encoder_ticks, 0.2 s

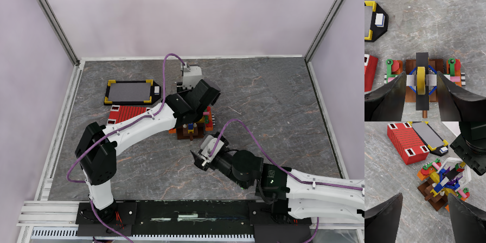R joints 74 51 32 10 26 -15, 164 -21 240, 67 73 -13, 73 -60 33, 60. L joints -52 105 89 -31 -46 -37, 366 7 201, 86 6 -51, 7 -100 -1, 38. Camera -172 6 956, 50 3 -86, 1 -100 -3
2895,2628,2412,2158,2348,1876,60,1453,3240,3063,1690,1527,1630,38

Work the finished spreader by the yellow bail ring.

2895,2628,2412,2158,2348,1876,60,1453,3238,3061,1698,1527,1631,38
